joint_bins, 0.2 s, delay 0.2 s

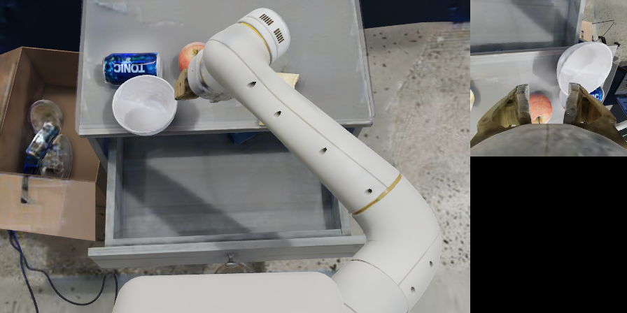R joints 3 16 38 62 -5 82 -140, 584 13 118, 23 32 -92, 1 94 33, 53. Camera 64 -11 1083, 37 -4 -93, -10 -100 0

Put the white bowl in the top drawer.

129 130 128 126 128 129 124 74
